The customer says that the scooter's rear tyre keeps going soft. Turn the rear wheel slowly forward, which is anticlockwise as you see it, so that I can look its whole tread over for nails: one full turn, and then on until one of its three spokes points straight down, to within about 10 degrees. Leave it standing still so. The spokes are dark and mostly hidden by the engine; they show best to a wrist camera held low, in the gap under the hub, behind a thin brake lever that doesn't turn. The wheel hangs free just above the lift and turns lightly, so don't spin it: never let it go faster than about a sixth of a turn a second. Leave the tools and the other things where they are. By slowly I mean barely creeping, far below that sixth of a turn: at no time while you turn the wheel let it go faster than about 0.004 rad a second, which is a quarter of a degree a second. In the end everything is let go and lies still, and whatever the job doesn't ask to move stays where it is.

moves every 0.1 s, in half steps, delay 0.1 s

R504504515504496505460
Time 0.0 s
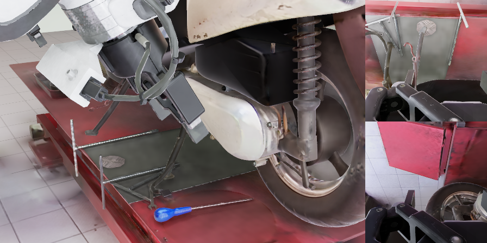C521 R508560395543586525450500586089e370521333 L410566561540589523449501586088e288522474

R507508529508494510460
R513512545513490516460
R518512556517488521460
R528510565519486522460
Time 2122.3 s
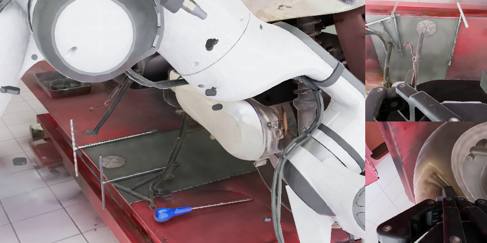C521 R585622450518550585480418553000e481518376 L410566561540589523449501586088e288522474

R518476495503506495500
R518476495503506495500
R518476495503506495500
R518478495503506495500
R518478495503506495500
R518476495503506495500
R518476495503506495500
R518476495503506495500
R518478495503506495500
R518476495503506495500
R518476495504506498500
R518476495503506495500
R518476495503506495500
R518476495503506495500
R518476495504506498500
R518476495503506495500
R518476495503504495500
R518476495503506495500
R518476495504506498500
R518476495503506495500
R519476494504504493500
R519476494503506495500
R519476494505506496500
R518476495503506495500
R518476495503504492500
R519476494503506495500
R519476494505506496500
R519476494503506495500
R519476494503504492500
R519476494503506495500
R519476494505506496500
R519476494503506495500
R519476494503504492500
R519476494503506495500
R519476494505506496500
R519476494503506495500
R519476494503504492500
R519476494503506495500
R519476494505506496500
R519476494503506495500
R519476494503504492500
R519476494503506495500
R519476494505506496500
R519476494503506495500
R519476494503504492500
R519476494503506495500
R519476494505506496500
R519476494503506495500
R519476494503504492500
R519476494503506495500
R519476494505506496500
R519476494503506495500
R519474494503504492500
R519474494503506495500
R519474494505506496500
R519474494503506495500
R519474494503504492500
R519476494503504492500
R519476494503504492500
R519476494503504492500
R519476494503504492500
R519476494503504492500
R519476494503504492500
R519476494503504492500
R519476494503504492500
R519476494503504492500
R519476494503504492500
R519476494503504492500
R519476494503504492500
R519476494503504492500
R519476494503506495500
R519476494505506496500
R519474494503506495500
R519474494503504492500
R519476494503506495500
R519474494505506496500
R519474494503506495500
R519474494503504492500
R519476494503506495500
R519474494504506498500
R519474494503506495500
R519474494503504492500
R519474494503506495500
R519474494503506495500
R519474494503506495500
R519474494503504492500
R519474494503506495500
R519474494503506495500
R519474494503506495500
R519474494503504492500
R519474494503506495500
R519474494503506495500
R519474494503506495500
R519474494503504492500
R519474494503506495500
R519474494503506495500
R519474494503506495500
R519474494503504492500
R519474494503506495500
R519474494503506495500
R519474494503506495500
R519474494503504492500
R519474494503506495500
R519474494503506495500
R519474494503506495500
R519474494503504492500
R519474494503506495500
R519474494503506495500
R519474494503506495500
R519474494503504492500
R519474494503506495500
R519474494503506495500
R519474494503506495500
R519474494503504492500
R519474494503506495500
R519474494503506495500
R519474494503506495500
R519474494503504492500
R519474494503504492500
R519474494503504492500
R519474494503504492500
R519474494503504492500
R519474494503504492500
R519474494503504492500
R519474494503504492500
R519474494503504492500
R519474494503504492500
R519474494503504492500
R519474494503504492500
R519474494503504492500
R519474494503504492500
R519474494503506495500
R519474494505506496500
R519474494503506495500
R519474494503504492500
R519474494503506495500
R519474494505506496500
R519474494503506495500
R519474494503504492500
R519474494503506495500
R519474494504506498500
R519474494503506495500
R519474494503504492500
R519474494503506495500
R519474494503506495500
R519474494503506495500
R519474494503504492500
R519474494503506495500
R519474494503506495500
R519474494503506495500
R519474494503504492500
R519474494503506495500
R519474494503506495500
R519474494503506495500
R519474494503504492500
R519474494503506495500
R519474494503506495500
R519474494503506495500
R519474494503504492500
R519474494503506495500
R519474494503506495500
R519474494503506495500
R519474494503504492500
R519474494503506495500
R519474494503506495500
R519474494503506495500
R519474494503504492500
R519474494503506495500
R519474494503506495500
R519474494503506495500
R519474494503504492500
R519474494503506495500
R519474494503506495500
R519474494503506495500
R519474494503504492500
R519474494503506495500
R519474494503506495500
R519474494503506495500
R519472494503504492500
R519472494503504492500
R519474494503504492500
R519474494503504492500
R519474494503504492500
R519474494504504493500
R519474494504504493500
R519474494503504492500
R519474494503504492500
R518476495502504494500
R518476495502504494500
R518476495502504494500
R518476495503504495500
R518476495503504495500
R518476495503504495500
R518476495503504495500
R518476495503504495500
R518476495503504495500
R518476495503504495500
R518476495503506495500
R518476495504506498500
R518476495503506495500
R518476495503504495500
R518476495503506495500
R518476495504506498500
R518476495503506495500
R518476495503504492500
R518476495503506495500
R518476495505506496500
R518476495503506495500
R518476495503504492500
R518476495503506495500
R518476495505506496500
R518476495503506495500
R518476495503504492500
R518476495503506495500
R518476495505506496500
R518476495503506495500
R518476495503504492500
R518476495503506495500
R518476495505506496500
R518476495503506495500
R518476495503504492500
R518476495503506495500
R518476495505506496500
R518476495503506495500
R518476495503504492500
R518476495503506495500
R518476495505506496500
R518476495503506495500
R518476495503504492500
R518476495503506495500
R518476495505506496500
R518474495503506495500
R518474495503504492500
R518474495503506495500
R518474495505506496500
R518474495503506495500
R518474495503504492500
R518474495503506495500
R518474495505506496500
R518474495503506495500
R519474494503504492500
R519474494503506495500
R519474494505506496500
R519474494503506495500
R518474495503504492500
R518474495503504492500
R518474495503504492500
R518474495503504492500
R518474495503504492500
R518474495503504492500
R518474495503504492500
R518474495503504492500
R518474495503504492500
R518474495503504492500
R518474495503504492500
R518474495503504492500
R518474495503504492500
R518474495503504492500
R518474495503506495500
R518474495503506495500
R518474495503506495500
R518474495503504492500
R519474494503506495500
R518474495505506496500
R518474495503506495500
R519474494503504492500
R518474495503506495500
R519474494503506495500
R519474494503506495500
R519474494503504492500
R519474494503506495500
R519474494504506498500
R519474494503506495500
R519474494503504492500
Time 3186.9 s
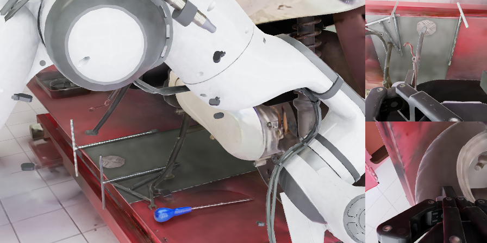C521 R583627454518549585480417552000e483520378 L410566561540589523449501586088e288522474

R522480496501506496500
R522480496500506493500
R522480496502506494500
R522480496502506497500
R522480496502506494500
R522480496500506493500
R522480496502506494500
R522480496502506497500
R522480496502506494500
R522480496500506493500
R522480496502506494500
R522480496502506497500
R522480496502506494500
R522480496500506493500
R522480496502506494500
R522480496502506497500
R522480496502506494500
R522480496500506493500
R522480496501506496500
R522480496501506496500
R522480496501506496500
R522480496500506493500
R522480496501506496500
R522480496502508497500
R522480496501506496500
R522480496500506493500
R522480496502506494500
R522480496502508497500
R522480496501506496500
R522480496500506493500
R522480496502506494500
R522480496502508497500
R522480496502506494500
R522480496500506493500
R522480496500506493500
R522480496500506493500
R522480496500506493500
R522480496500506493500
R522480496500506493500
R522480496500506493500
R522480496500506493500
R522480496500506493500
R522480496500506493500
R522480496500506493500
R522480496500506493500
R522480496500506493500
R522480496500506493500
R522480496502506494500
R522480496502506497500
R522480496502506494500
R522480496500506493500
R522480496502506494500
R522480496502506497500
R522480496502506494500
R522480496500506493500
R522480496502506494500
R522480496502506497500
R522480496502506494500
R522480496500506493500
R522480496502506494500
R522480496502506497500
R522480496502506494500
R522480496500506493500
R522480496502506494500
R522480496502506497500
R522480496502506494500
R522480496500506493500
R522480496502506494500
R522480496502506497500
R522480496502506494500
R522480496500506493500
R522480496502506494500
R522480496501506496500
R522480496502506494500
R522480496500506493500
R522480496502506494500
R522480496502506497500
R522480496502506494500
R522480496500506493500
R522480496502506494500
R522480496501506496500
R522480496502506494500
R522480496500506493500
R522480496501506496500
R522480496502506497500
R522480496501506496500
R522480496500506493500
R522480496502506494500
R522480496502506497500
R522480496501506496500
R522480496500506493500
R522480496501506496500
R522480496502508497500
R522480496501506496500
R522480496500506493500
R522480496500506493500
R522480496500506493500
R522480496500506493500
R522480496500506493500
R522480496500506493500
R522480496500506493500
R522480496500506493500
R522480496500506493500
R522480496500506493500
R522480496500506493500
R522480496500506493500
R522480496500506493500
R522480496500506493500
R522480496502506494500
R522480496502506497500
R522480496502506494500
R522480496500506493500
R522480496502506494500
R522480496502506497500
R522480496502506494500
R522480496500506493500
R522480496502506494500
R522480496502506497500
R522480496502506494500
R522480496500506493500
R522480496502506494500
R522480496502506497500
R522480496502506494500
R522480496500506493500
R522480496502506494500
R522480496502506497500
R522480496502506494500
R522480496500506493500
R522480496502506494500
R522480496501506496500
R522480496502506494500
R522480496500506493500
R522480496501506496500
R522480496502506497500
R522480496501506496500
R522480496500506493500
R522480496502506494500
R522480496502506497500
R522480496501506496500
R522480496500506493500
R522480496501506496500
R521482497502508497500
R521482497501506496500
R522482496500506493500
R521482497501506496500
R521482497502508497500
R521480497501506496500
R521480497500506493500
R522480496502506494500
R522480496502508497500
R522480496502506494500
R522480496500506493500
R522480496502506494500
R522480496502506497500
R522480496502506494500
R522480496500506493500
R522480496500506493500
R522480496500506493500
R522480496500506493500
R522480496500506493500
R522480496500506493500
R522480496500506493500
R522480496500506493500
R522480496500506493500
R522480496500506493500
R522480496500506493500
R522480496500506493500
R522480496500506493500
R522480496500506493500
R522480496502506494500
R522480496502506497500
R522480496502506494500
R522480496500506493500
R522480496502506494500
R522480496502506497500
R522480496502506494500
R522480496500506493500
R522480496502506494500
R522480496502506497500
R522480496502506494500
R522480496500506493500
R522480496502506494500
R522480496502506497500
R522480496502506494500
R522480496500506493500
R522480496502506494500
R522480496501506496500
R522480496502506494500
R522480496500506493500
R522480496501506496500
R522480496502506497500
R522480496501506496500
R521480497500506493500
R521482497501506496500
R521482497502506497500
R521482497501506496500
R521480497500506493500
R521480497501506496500
R521480497502506497500
R521480497501506496500
R521480497500506493500
R521480497502506494500
R522480496502506497500
R522480496501506496500
R522480496500506493500
R521480497502506494500
R521482497502508497500
R521480497501506496500
R521480497500506493500
R521480497502506494500
R522480496502506497500
R521480497502506494500
R521480497500506493500
R521480497502506494500
R521480497502506497500
R521480497502506494500
R522480496500506493500
R522480496500506493500
R522480496500506493500
R522480496500506493500
R521480497500506493500
R521480497500506493500
R522480496500506493500
R522480496500506493500
R521480497500506493500
R521480497500506493500
R521480497500506493500
R521480497500506493500
R522480496500506493500
R522480496500506493500
R521480497501506496500
R521480497502506497500
R521480497501506496500
R522480496500506493500
R521480497502506494500
R521480497502506497500
R521480497502506494500
R521480497500506493500
R521480497502506494500
R522480496502506497500
R522480496502506494500
R522480496500506493500
R522480496502506494500
R522480496502506497500
R522480496502506494500
R522480496500506493500
R522480496502506494500
R522480496502506497500
R522480496502506494500
R522480496500506493500
R522480496502506494500
R522480496502506497500
R522480496502506494500
R522480496500506493500
R522480496502506494500
R522480496502506497500
R522480496502506494500
R522480496500506493500
R522480496501506496500
R522480496501506496500
R522480496501506496500
R521480497500506493500
R521482497501506496500
R521482497502508497500
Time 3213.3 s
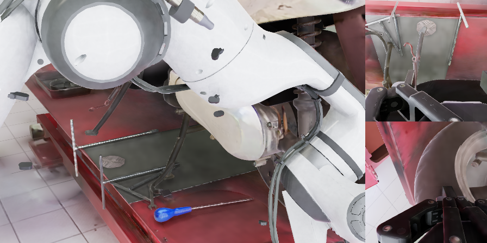C521 R584625452518549585480417552000e482520377 L410566561540589523449501586088e288522474

R521482497501506496500
R521480497502506494500
R521480497501506496500
R521482497502508497500
R521480497501506496500
R521480497502506494500
R521480497501506496500
R521480497502508497500
R521480497501506496500
R521480497500506493500
R521480497502506494500
R521480497502506497500
R521480497502506494500
R521480497500506493500
R521480497500506493500
R521480497500506493500
R521480497500506493500
R521480497500506493500
R521480497500506493500
R521480497500506493500
R521480497500506493500
R521480497500506493500
R521480497500506493500
R521480497500506493500
R521480497500506493500
R521480497500506493500
R521480497500506493500
R521480497502506494500
R521480497502506497500
R522480496502506494500
R522480496500506493500
R522480496502506494500
R521480497502506497500
R522480496502506494500
R521480497500506493500
R522480496502506494500
R522480496502506497500
R522480496502506494500
R522480496500506493500
R522480496502506494500
R522480496502506497500
R522480496502506494500
R522480496500506493500
R522480496502506494500
R522480496502506497500
R522480496502506494500
R522480496500506493500
R522480496502506494500
R522480496501506496500
R522480496502506494500
R522480496500506493500
R522480496502506494500
R522480496502506497500
R522480496502506494500
R522480496500506493500
R522480496502506494500
R522480496501506496500
R522480496501506496500
R522480496500506493500
R521480497501506496500
R521480497502508497500
R521480497501506496500
R521480497500506493500
R521480497502506494500
R521480497502506497500
R521480497501506496500
R521480497500506493500
R521480497502506494500
R521480497502506497500
R521480497502506494500
R521480497500506493500
R521480497502506494500
R521480497502506497500
R521480497502506494500
R521480497500506493500
R522480496500506493500
R522480496500506493500
R522480496500506493500
R521480497500506493500
R521480497500506493500
R522480496500506493500
R521480497500506493500
R521480497500506493500
R521480497500506493500
R522480496500506493500
R522480496500506493500
R521480497500506493500
R521480497500506493500
R521480497502506494500
R521480497502506497500
R521480497502506494500
R521480497500506493500
R521480497502506494500
R522480496502506497500
R521480497502506494500
R521480497500506493500
R522480496502506494500
R522480496502506497500
R522480496502506494500
R522480496500506493500
R521480497502506494500
R521480497502506497500
R522480496502506494500
R522480496500506493500
R522480496502506494500
R522480496502506497500
R522480496502506494500
R522480496500506493500
R522480496502506494500
R522480496502506497500
R522480496502506494500
R522480496500506493500
R522480496502506494500
R522480496501506496500
R522480496501506496500
R522480496500506493500
R521480497501506496500
R521480497502508497500
R521480497501506496500
R521480497500506493500
R521480497502506494500
R521480497502506497500
R521480497501506496500
R521480497500506493500
R521480497502506494500
R521480497502506497500
R521480497502506494500
R521480497500506493500
R521480497502506494500
R521480497502506497500
R521480497502506494500
R521480497500506493500
R521480497502506494500
R522480496502506497500
R521480497502506494500
R521480497500506493500
R521480497500506493500
R522480496500506493500
R521480497500506493500
R521480497500506493500
R521480497500506493500
R521480497500506493500
R521480497500506493500
R521480497500506493500
R521480497500506493500
R521480497500506493500
R521480497500506493500
R521480497500506493500
R521480497500506493500
R521480497502506494500
R521480497502506497500
R521480497502506494500
R522480496500506493500
R522480496502506494500
R522480496502506497500
R522480496502506494500
R521480497500506493500
R521480497502506494500
R522480496502506497500
R522480496502506494500
R522480496500506493500
R521480497502506494500
R521480497501506496500
R522480496502506494500
R522480496500506493500
R522480496502506494500
R522480496501506496500
R522480496502506494500
R522480496500506493500
R522480496501506496500
R522480496502506497500
R522480496501506496500
R521480497500506493500
R521480497501506496500
R521480497502506497500
R521480497501506496500
R521480497500506493500
R521480497502506494500
R521480497502506497500
R521480497502506494500
R521480497500506493500
R521480497502506494500
R521480497502506497500
R521480497502506494500
R521480497500506493500
R521480497502506494500
R521480497502506497500
R521480497502506494500
R521480497500506493500
R521480497502506494500
R521480497502506497500
R521480497502506494500
R521480497500506493500
R522480496502506494500
R522480496502506497500
R521480497502506494500
R521480497500506493500
R521480497500506493500
R521480497500506493500
R522480496500506493500
R522480496500506493500
R521480497500506493500
R521480497500506493500
R521480497500506493500
R521480497500506493500
R521480497500506493500
R521480497500506493500
R521480497500506493500
R521480497500506493500
R521480497500506493500
R521480497502506494500
R521480497502506497500
R521480497502506494500
R521480497500506493500
R521480497502506494500
R522480496502506497500
R521480497502506494500
R521480497500506493500
R521480497502506494500
R522480496502506497500
R522480496502506494500
R522480496500506493500
R521480497502506494500
R521480497502506497500
R522480496502506494500
R522480496500506493500
R522480496502506494500
R522478496502506497500
R522478496502506494500
R521480497500506493500
R521480497502506494500
R521480497501506496500
R521480497502506494500
R521480497500506493500
R521480497501506496500
R522480496501506496500
R521480497501506496500
R521480497500506493500
R521480497501506496500
R521480497502506497500
R521480497501506496500
R521480497500506493500
R521480497501506496500
R521480497502506497500
R521480497501506496500
R523480499500506493500
R523480499501506496500
R521480497502506497500
R521480497501506496500
R521480497500506493500
R521480497502506494500
R521480497502506497500
R521480497502506494500
R523480499500506493500
R521480497502506494500
R521480497502506497500
R521480497502506494500
R521480497500506493500
R521480497500506493500
R521480497500506493500
R521480497500506493500
R521480497500506493500
R521480497500506493500
R521480497500506493500
R521480497500506493500
R521480497500506493500
R521480497500506493500
R521480497500506493500
R521480497500506493500
R521480497500506493500
R521480497500506493500
R521480497502506494500
R521480497502506497500
R521480497502506494500
R521480497500506493500
R521480497502506494500
R521480497502506497500
R521480497502506494500
R521480497500506493500
R521480497502506494500
R521480497502506497500
R521480497502506494500
R521480497500506493500
R521480497502506494500
R521480497502506497500
R521480497502506494500
R521480497500506493500
R521478497502506494500
R522478496502506497500
R522478496502506494500
R522478496500506493500
R521480497502506494500
R521480497502506497500
R521480497502506494500
R521480497500506493500
R521480497502506494500
R521480497502506497500
R521480497502506494500
R521480497500506493500
R521480497502506494500
R521480497502506497500
R521480497502506494500
R521480497500506493500
R521480497502506494500
R521480497502506497500
R521480497502506494500
R521478497500506493500
R521480497502506494500
R521480497502506497500
R521480497502506494500
R521478497500506493500
R521478497502506494500
R521480497502506497500
R521480497502506494500
R521480497500504493500
R521478497502506494500
R521478497502506497500
R521480497502506494500
R523480499502506494500
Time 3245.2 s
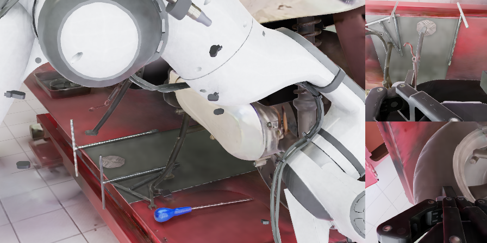C521 R584623451518549585480417552000e482519377 L410566561540589523449501586088e288522474

R521480497500506493500
R521480497500506493500
R521480497500506493500
R521480497500506493500
R521480497500506493500
R521480497500506493500
R521480497500506493500
R521480497500506493500
R521480497500506493500
R521480497500506493500
R521480497500506493500
R521480497500506493500
R521480497500506493500
R521480497502506494500
R521480497502506497500
R521480497502506494500
R521480497500506493500
R521480497502506494500
R521480497502506497500
R521480497502506494500
R521480497500504493500
R521480497502506494500
R521480497502506497500
R521480497502506494500
R521480497502506494500
R521480497502506494500
R521480497502506497500
R521480497502506494500
R521480497502506494500
R521480497502506494500
R521480497502506497500
R521480497502506494500
R521480497502506494500
R521480497502506494500
R521478497502506497500
R521478497502506494500
R521478497500504493500
R521478497502506494500
R521480497502506497500
R523480499501506496500
R523480499502506494500
R523480499502506494500
R523480499502506497500
R523480499502506494500
R523480499502506494500
R523480499502506494500
R521480497502506497500
R521480497502506494500
R523480499502504494500
R523480499502506494500
R523480499502506497500
R521480497502506494500
R521480497502504494500
R521480497502506494500
R523480499502506497500
R521480497502506494500
R521480497502504494500
R521480497502506494500
R521480497502506497500
R521480497502506494500
R521480497502504494500
R523480499502504494500
R521480497502504494500
R523480499502504494500
R523480499502506494500
R523480499502506494500
R523480499502506494500
R523480499502506494500
R523480499502506494500
R523480499502506494500
R523480499502506494500
R523480499502506494500
R523480499502506494500
R523480499502506494500
R523480499502506494500
R523480499502506497500
R523480499502506494500
R523480499502506494500
R523480499502506494500
R523480499502506497500
R523480499502506494500
R523480499502506494500
R523480499502506494500
R523480499502506497500
R523480499502506494500
R523480499502506494500
R523480499502506494500
R523480499502506497500
R523480499502506494500
R521480497502504494500
R521480497502506494500
R521480497502506497500
R523480499502506494500
R523480499502504494500
R523480499502506494500
R521480497502506497500
R523480499502506494500
R521480497502504494500
R521480497502506494500
R521480497502506497500
R521480497502506494500
R521478497502504494500
R521478497502506494500
R521480497502506497500
R523480499502506494500
R523480499502504494500
R523480499502506494500
R523480499502506497500
R523480499502506494500
R523480499502504494500
R523480499502506494500
R523480499502506497500
R523480499502506494500
R523480499502504494500
R521480497502506494500
R523478499502506497500
R523480499502506494500
R521480497502504494500
R521480497502506494500
R521478497502506497500
R521478497502506494500
R521478497502504494500
R521480497502504494500
R521480497502504494500
R523480499502504494500
R523480499502504494500
R523480499502506494500
R523480499502506494500
R523480499502506494500
R523480499502506494500
R523480499502506494500
R523480499502506494500
R523480499502506494500
R523480499502506494500
R523480499502506494500
R523480499502506494500
R523480499502506497500
R523480499502506494500
R523480499502506494500
R523480499502506494500
R523480499502506497500
R523480499502506494500
R523480499502506494500
R523480499502506494500
R523480499502506497500
R523480499502506494500
R523480499502504494500
R523480499502506494500
R523480499502506497500
R523480499502506494500
R523480499502504494500
R523480499502506494500
R523480499502506497500
R523480499502506494500
R523480499502504494500
R523480499502506494500
R523480499502506497500
R523480499502506494500
R523480499502504494500
R523480499502506494500
R523480499502506497500
R523480499502506494500
R523480499502504494500
R523480499502506494500
R523480499502506497500
R523480499502506494500
R523480499502504494500
R523480499502506494500
R523480499502506497500
R523480499502506494500
R521480497502504494500
R521480497502506494500
R523478499502506497500
R523480499502506494500
R523480499502504494500
R523480499502506494500
R521478497502506497500
R521480497502506494500
R521480497502504494500
R521480497502506494500
R523478499502506497500
R523478499502506494500
R523480499502504494500
R521480497502504494500
R521480497502504494500
R523480499502504494500
R523480499502504494500
R523480499502504494500
R523480499502504494500
R523480499502504494500
R523480499502504494500
R522480500502504494500
R522480500502504494500
R522482500502504494500
R522482500502504494500
R522482500502504494500
R522480500502506494500
R522480500502506497500
R522480500502506494500
R522480500502504494500
R523480499502506494500
R522480500502506497500
R522480500502506494500
R523480499502504494500
R523480499502506494500
R523480499502506497500
R523480499502506494500
R523480499502504494500
R523480499502506494500
R522480500502506497500
R522480500502506494500
R523480499502504494500
R523480499502506494500
R523480499502506497500
R523480499502506494500
R523480499502504494500
R523480499502506494500
R523480499502506497500
R523480499502506494500
R523480499502504494500
R523480499502506494500
R523480499502506497500
R523480499502506494500
R523480499502504494500
R523480499502506494500
R523480499502506497500
R523480499502506494500
R523480499502504494500
R523480499502506494500
R523480499502506497500
R523480499502506494500
R523480499502504494500
R523480499502506494500
R523480499502506497500
R523480499502506494500
R523480499502504494500
R523480499502506494500
R523480499502506497500
R523480499502506494500
R523480499502504494500
R523480499502506494500
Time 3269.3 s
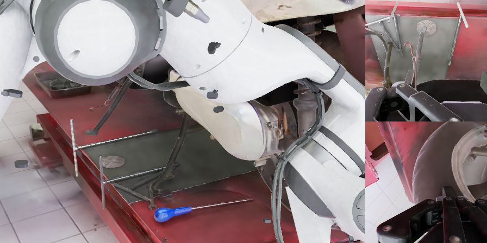C521 R585622451518549585480417552000e481518376 L410566561540589523449501586088e288522474

R523480499502506497500
R523480499502506494500
R523480499502504494500
R523480499502504494500
R523480499502504494500
R523480499502504494500
R523480499502504494500
R522480500502504494500
R522480500502504494500
R522480500502504494500
R522480500502504494500
R522480500502504494500
R522480500502504494500
R522480500502504494500
R522480500502504494500
R522480500502504494500
R522480500502506494500
R522480500502506497500
R522480500502506494500
R523480499502504494500
R523480499502506494500
R522480500502506497500
R522480500502506494500
R523480499502504494500
R523480499502506494500
R523480499502506497500
R523480499502506494500
R523480499502504494500
R523480499502506494500
R523480499502506497500
R523480499502506494500
R523480499502504494500
R523480499502506494500
R523480499502506497500
R523480499502506494500
R523480499503504492500
R523480499502506494500
R523480499502506497500
R523480499502506494500
R523480499503504492500
R523480499502506494500
R523480499502506497500
R523480499502506494500
R523480499503504492500
R523480499502506494500
R523478499503506495500
R523480499502506494500
R523480499503504492500
R523480499502506494500
R523478499502506497500
R523478499502506494500
R523480499503504492500
R523480499502506494500
R523478499503506495500
R523478499502506494500
R523478499503504492500
R523480499502506494500
R523478499503506495500
R523478499502506494500
R523478499503504492500
R523478499502506494500
R523478499502506497500
R523480499502506494500
R523478499503504492500
R523480499503504492500
R523480499503504492500
R523480499503504492500
R522480500501504491500
R522480500501504491500
R522480500500504493500
R522480500500504493500
R522480500500504493500
R522480500502504494500
R522482500502504494500
R522482500502504494500
R522482500502504494500
R522482500502504494500
R522482500502506494500
R522482500502506497500
R522482500502506494500
R522482500502504494500
R522482500502506494500
R522482500502506497500
R522482500502506494500
R522482500502504494500
R522482500502506494500
R522480500502506497500
R522482500502506494500
R522482500502504494500
R522480500502506494500
R522480500502506497500
R522480500502506494500
R522480500502504494500
R522480500502506494500
R522480500502506497500
R522480500502506494500
R522480500502504494500
R522480500502506494500
R522480500502506497500
R522480500502506494500
R522480500502504494500
R522480500502506494500
R522480500502506497500
R522480500502506494500
R522480500502504494500
R522480500502506494500
R522480500502506497500
R522480500502506494500
R522480500503504492500
R522480500502506494500
R522480500502506497500
R522480500502506494500
R522480500503504492500
R522480500502506494500
R522480500502506497500
R522480500502506494500
R522480500503504492500
R522480500502506494500
R522480500503506495500
R522480500502506494500
R522480500503504492500
R523480499502506494500
R523480499503506495500
R523480499502506494500
R522478500503504492500
R522478500503504492500
R523480499503504492500
R522480500503504492500
R522480500503504492500
R522480500503504492500
R522480500503504492500
R522480500503504492500
R522480500503504492500
R522480500503504492500
R522480500503504492500
R522480500503504492500
R522480500503504492500
R522480500503504492500
R522480500502506494500
R522480500502506497500
R522480500502506494500
R522480500503504492500
R522480500502506494500
R522480500502506497500
R522480500502506494500
R522480500501504491500
R522480500502506494500
R523480499502506497500
R523478499502506494500
R522478500501504491500
R522478500502506494500
R522478500503506495500
R523478499502506494500
R523478499501504491500
R523478499502506494500
R523478499503506495500
R522478500502506494500
R522478500503504492500
R523478499502506494500
R523478499502506497500
R523478499502506494500
R522478500501504491500
R522478500502506494500
R523478499503506495500
R523478499502506494500
R523478499501504491500
R523478499502506494500
R522478500503506495500
R522480500502506494500
R522478500503504492500
R523478499502506494500
R523478499502506497500
R523478499502506494500
R522478500501504491500
R522478500502506494500
R523478499503506495500
R522478500502506494500
R522478500501504491500
R523478499502506494500
R523478499503506495500
R523478499502506494500
R522478500501504491500
R522478500502506494500
R522478500503506495500
R523478499502506494500
R523478499501504491500
R523478499501504491500
R523478499501504491500
R522480500503504492500
R522480500503504492500
R522480500503504492500
R522480500503504492500
R522480500503504492500
R522480500503504492500
R522480500503504492500
R522480500503504492500
R522480500503504492500
R522480500503504492500
R522480500503504492500
R522480500502506494500
R522480500502506497500
R522480500502506494500
R522480500503504492500
R522480500502506494500
R522480500502506497500
R522480500502506494500
R522480500503504492500
R522480500502506494500
R522480500502506497500
R522480500502506494500
R522480500503504492500
R522480500502506494500
R522478500503506495500
R523478499502506494500
R523478499503504492500
R522478500502506494500
R522478500502506497500
R522478500502506494500
R522478500503504492500
R523478499502506494500
R523478499503506495500
R522478500502506494500
R522478500501504491500
R523478499502506494500
R523478499503506495500
R522478500502506494500
R522478500501504491500
R523478499502506494500
R523478499502506497500
R523478499502506494500
R522478500501504491500
R522478500502506494500
R522478500503506495500
R523478499502506494500
R523478499501504491500
R523478499502506494500
R523478499503506495500
R522478500502506494500
R522478500501504491500
R523478499502506494500
R523478499503506495500
R523478499502506494500
R523478499501504491500
R522478500502506494500
R522478500502506497500
R522478500502506494500
R523478499503504492500
R523478499501504491500
R522478500501504491500
R522480500501504491500
R522480500503504492500
R522480500503504492500
R522480500503504492500
R522480500503504492500
R522480500503504492500
R522480500503504492500
R522480500503504492500
R522480500503504492500
R522480500503504492500
R522480500503504492500
R522480500502506494500
R522480500502506497500
R522480500502506494500
R522480500503504492500
R522480500502506494500
R522480500502506497500
R522480500502506494500
R522480500503504492500
R522480500502506494500
R522480500503506495500
R522478500502506494500
R522478500503504492500
R522478500502506494500
R522478500503506495500
R522478500502506494500
R522478500503504492500
R523478499502506494500
R523478499503506495500
R522478500502506494500
R522478500503504492500
R522478500502506494500
R523478499502506497500
R523478499502506494500
R523478499501504491500
R523478499502506494500
